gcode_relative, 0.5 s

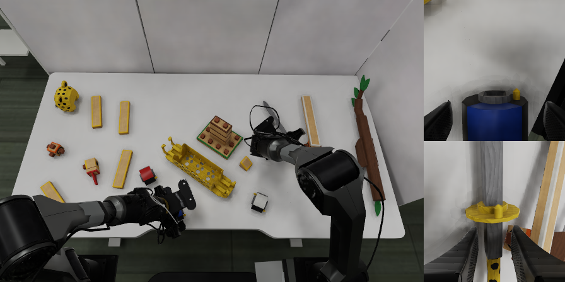R 393 -272 31, 34 -61 -72, 32 -64 70, 29. L 164 92 31, 13 -23 -96, -91 -42 -2, 79. Camera 4 -2 856, 43 -1 -90, 2 -100 2

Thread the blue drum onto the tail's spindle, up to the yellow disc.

T1 G91 G1 X-0.3 Y-0.6 Z-0.7 A0.0 B0.0 C0.0 S28.9
T2 G91 G1 X0.1 Y-0.2 Z0.7 A0.0 B0.0 C0.0 S79.2
